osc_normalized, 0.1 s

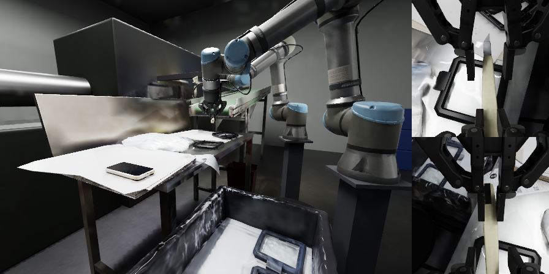R 519 -54 174, 0 57 -82, 100 0 0, 36. L 519 5 170, -1 -56 -83, -100 1 0, 17. Camera 452 901 238, 11 -98 -18, -99 -11 0

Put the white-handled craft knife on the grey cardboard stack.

[-0.036, -0.072, 0.008, 0.033, -0.017, -0.056, 0.17, 0.052, 0.131, -0.019, 0.006, -0.002, 0.107, 1.00]
